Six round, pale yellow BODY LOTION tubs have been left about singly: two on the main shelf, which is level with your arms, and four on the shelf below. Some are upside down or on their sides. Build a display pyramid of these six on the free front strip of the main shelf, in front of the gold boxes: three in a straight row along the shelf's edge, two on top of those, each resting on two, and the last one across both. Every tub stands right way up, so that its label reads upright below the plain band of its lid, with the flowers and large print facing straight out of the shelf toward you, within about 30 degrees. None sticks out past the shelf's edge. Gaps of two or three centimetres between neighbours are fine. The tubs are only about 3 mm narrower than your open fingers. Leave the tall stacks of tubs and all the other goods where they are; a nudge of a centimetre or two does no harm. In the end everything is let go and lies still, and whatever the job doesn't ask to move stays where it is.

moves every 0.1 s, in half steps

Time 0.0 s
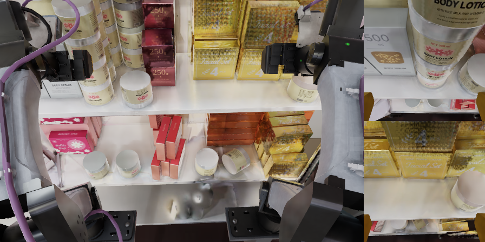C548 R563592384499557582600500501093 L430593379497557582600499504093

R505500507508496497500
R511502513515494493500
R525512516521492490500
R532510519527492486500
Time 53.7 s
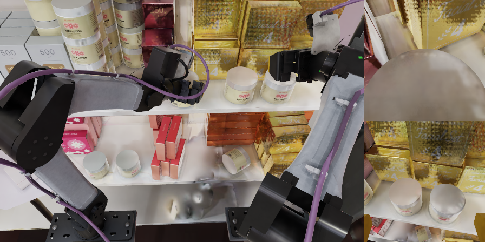C548 R563588379481543588598500521092 L501627403536552578591500458089

L504492498
L504492498
L504492498
L504492498
L504494498
L502494498
L502494498
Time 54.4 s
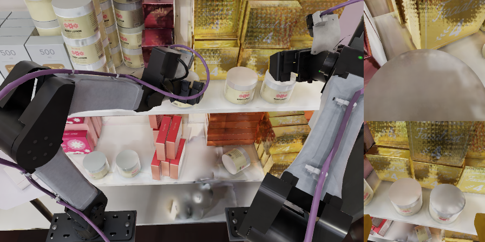C548 R563588379481543588598500521092 L501627403537552577590500457089

L500494500
L500494498
L500494500
L500494500
L498494500
L498494500
L498494502
L498494502
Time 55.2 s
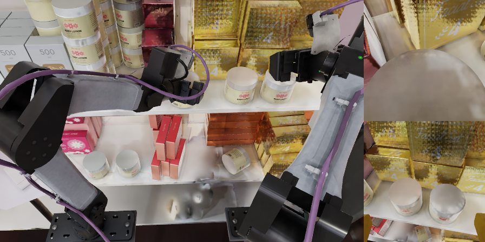C548 R563588379481543588598500521092 L501627402538552577590500456089

L498494504
L500494502502498500514
L500494502
L500494504
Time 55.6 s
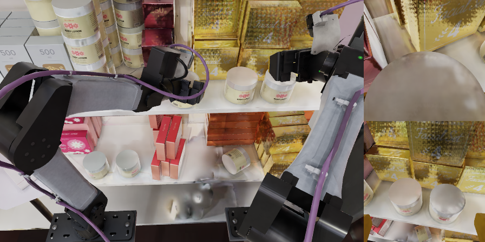C548 R563588379481543588598500521092 L501626402538550577590500456092

L498500504
L498510504
L500512504
L496510500497500506500
L494506495495500508500
L491492485499502506500
L486480475503504506500
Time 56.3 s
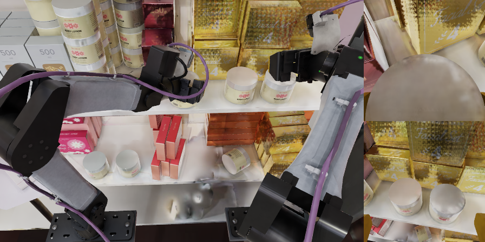C548 R563588379481543588598500521092 L501624402538550578590500456092

R498502502 L477464460506506503500
R498502504502500498500 L473462445506508503500
R483508509506496497500 L469478439498512504500
R471514513508492495500 L467494439491516507500
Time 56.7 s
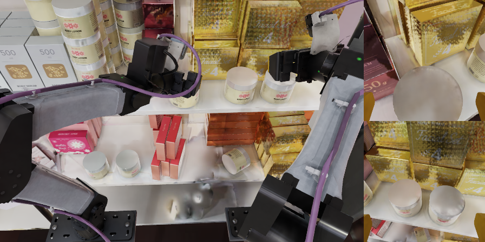C548 R562588379480542589597499523092 L497612396542540581589500454092

R448524516510486495500 L467502445485518511500
R440524517512482495500 L464506449481518512500
R438528519512482497500 L464506449481518512500
R440528519512482497500 L468496451481518510500
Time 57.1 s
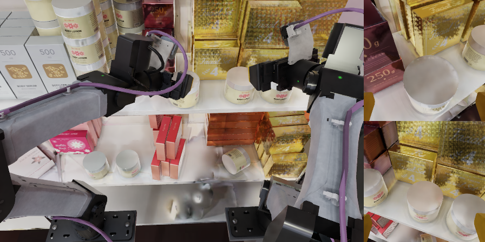C548 R550593381467538586593495537092 L492609390545545577586500450092

R440532519510484497500 L472480451485518507500
R442532519510484497500 L472474451488518505500
R446536521508486497500 L474478452490518503500
R450540522508488497500 L476482450488518503500
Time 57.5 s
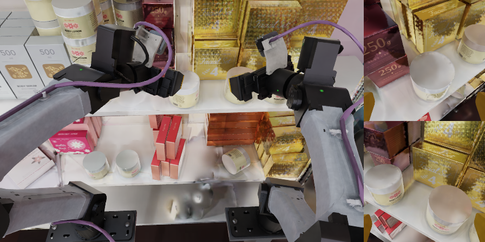C548 R539601382455536582586493551092 L486602385548546575584499446092

R450546522506488497500 L478482452488518503500
R450548520506488499500 L480478452490518503500
R452548520508488497500 L480474452492516503500
R452552520508488497500 L482472450494516501500
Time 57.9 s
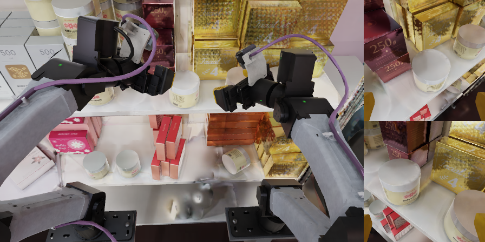C548 R529609383445535576579491561092 L482596381551546572582498443092

R452556516506488497500 L484470452496516502500
R455554510506490497500 L484472454496514500500
R471532509506496499500 L491484463496514502500
R475528510504496498500 L495490469496512502500
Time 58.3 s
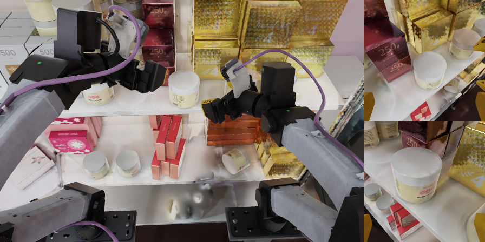C548 R522618383439536571573490568092 L479591377554544572580499440092

R479526510502498500500 L496494474496510502500
R477534506498496500500 L496494478496508500500
R479534508494496497500 L495492484498506500500
R481524512494498497500 L497492490500504500500
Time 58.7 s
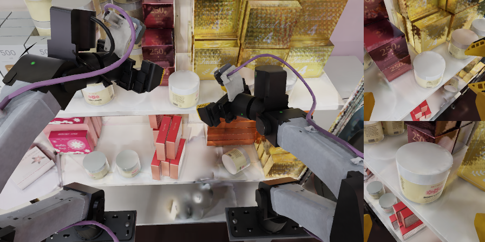C548 R518623383436538567570491571092 L477589376554543572580499440092

R483518515494498497500 L499494492
R486508517 L501496494
R488500521498502498500 L501494494500504500500
R488492523498502498500 L503494494
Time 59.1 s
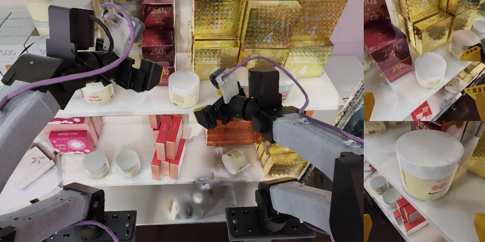C548 R516627384435542564568494573092 L477589376554543572580500440092

R486486527 L503496494
R490482527502502500500 L503494494500504498500
R492484521 L503496494
R495482516 L503496494
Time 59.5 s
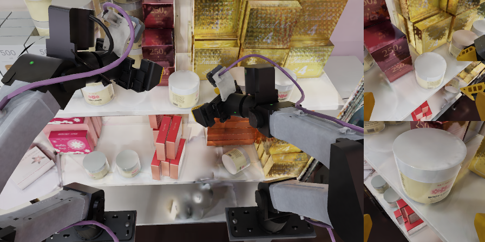C548 R515628386435544562567495574092 L477589376554543572580500440092

R497480514 L503496494
R497480514504504500500 L503496494
R497480514 L502496496
R497484512 L502496496
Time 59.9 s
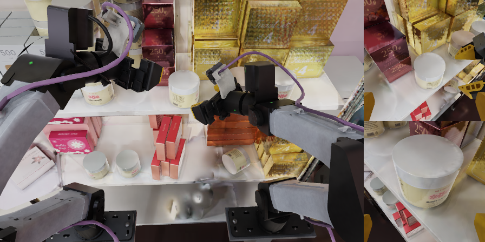C548 R515626387435542563568494574092 L477588375555542572580499440092

R499494506 L502498496
hold
hold
hold
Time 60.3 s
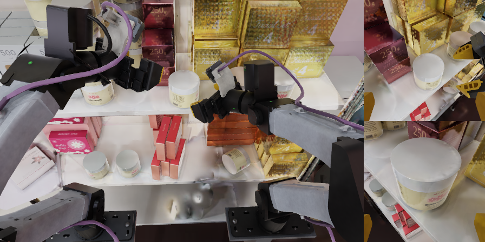C548 R514625388436542564568494573092 L477588375556542572579499439092

hold
hold
hold
R489498513498496500500
R478494526496494500500
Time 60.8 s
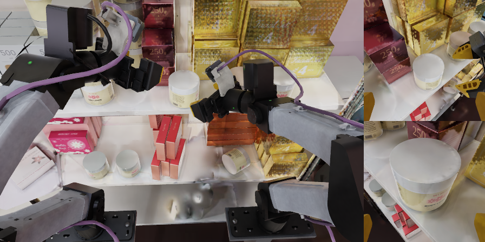C548 R514625389435543563568495573092 L477588375556542572579499439092

R469496537494492497500
R466500539494492497500
R469504535494494497500
R471508532494494497500
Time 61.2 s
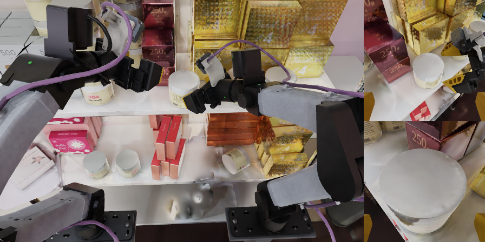C548 R508625395434547558565497576092 L477588375556542571579499439092

R474508526494494497500
R476506524496494498500
R478506520496496498500
R478508518496496498500
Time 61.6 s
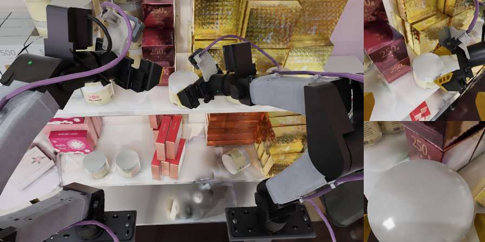C548 R504626400432548555563498578092 L477588375556542571579499439092

R487508511
R489510509496496500500
R489510507
R487510509
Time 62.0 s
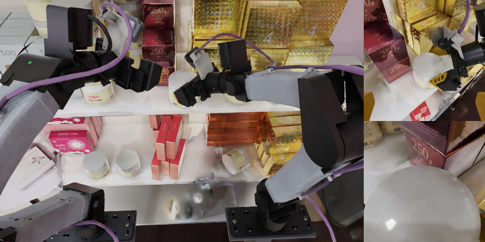C548 R502626402432549554561499579092 L477588375556542571579499439092

R490508505
R489504507498498500500
R489502509498496500500
R487504511
